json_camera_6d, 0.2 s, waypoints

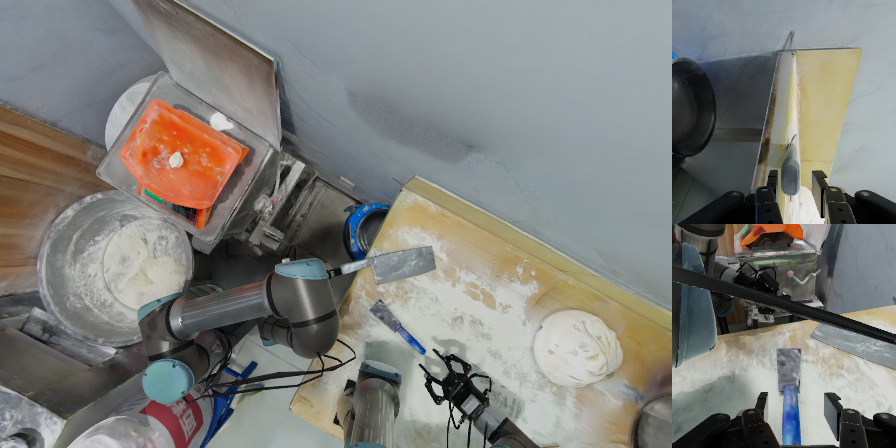R 270 393 876, -56 -48 67, 69 -72 6, 53. L 4 158 999, 96 -25 15, 13 -11 -99, 34. Camera 1023, 1 -8 -100
{"right": {"position": [0.270, 0.393, 0.876], "rotation": [-0.456, -0.499, -0.737, 0.690, -0.721, 0.061], "gripper": 0.053}, "left": {"position": [0.004, 0.158, 0.999], "rotation": [-0.261, -0.963, 0.069, 0.131, -0.106, -0.986], "gripper": 0.034}}

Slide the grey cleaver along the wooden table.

{"right": {"position": [0.269, 0.393, 0.876], "rotation": [-0.456, -0.496, -0.739, 0.688, -0.724, 0.062], "gripper": 0.054}, "left": {"position": [-0.004, 0.158, 0.982], "rotation": [-0.224, -0.972, 0.070, 0.461, -0.170, -0.871], "gripper": 0.034}}
